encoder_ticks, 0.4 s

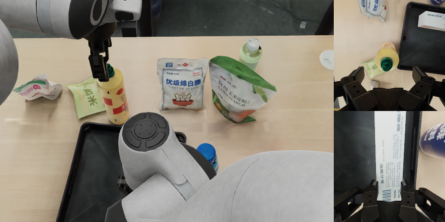R joints 25 3 16 -150 1 153 3, 325 38 99, -2 2 -100, -14 -99 -1, 34. L joints -4 10 -7 -112 2 122 32, 578 134 258, 0 1 -100, -100 -1 0, 85. Camera 104 2 905, 48 0 -88, 0 -100 0
2329,2087,2232,342,2063,3786,2078,34,1999,2159,1965,769,2067,3432,2411,85

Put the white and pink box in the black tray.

2337,2122,2216,325,2000,3839,2121,0,1999,2159,1965,769,2067,3432,2411,85
